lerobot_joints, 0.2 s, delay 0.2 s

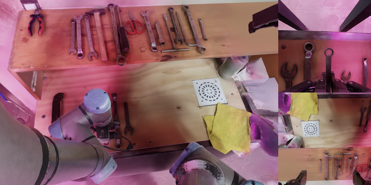R joints 44 -126 111 -94 -69 -40, 375 -372 583, 48 1 -87, 2 100 3, 88. L joints 33 -62 138 -165 -90 -56, 327 53 62, 0 0 -100, 0 100 0, 11. Camera 71 1 902, 45 -13 -88, -14 -99 7
{"right_j1.pos": 43.9, "right_j2.pos": -126.4, "right_j3.pos": 110.5, "right_j4.pos": -94.1, "right_j5.pos": -69.3, "right_j6.pos": -40.2, "right_grip.pos": 100, "left_j1.pos": 33.4, "left_j2.pos": -62.2, "left_j3.pos": 137.8, "left_j4.pos": -165.4, "left_j5.pos": -90.3, "left_j6.pos": -56.0, "left_grip.pos": 12}

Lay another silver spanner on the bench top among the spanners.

{"right_j1.pos": 43.9, "right_j2.pos": -126.4, "right_j3.pos": 110.5, "right_j4.pos": -94.1, "right_j5.pos": -69.3, "right_j6.pos": -40.2, "right_grip.pos": 100, "left_j1.pos": 34.6, "left_j2.pos": -52.9, "left_j3.pos": 136.1, "left_j4.pos": -172.9, "left_j5.pos": -90.4, "left_j6.pos": -54.8, "left_grip.pos": 3}
